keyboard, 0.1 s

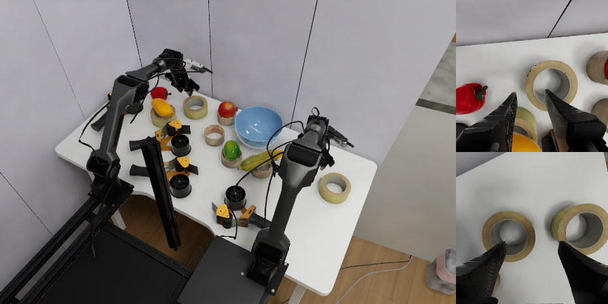R 330 1041 817, 17 98 12, 59 0 -81, 82. L -178 1041 1194, 13 96 23, 87 0 -50, 44. Camera 1144, 0 77 63, 100 -1 0

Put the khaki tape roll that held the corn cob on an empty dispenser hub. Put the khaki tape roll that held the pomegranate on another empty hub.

R> d1
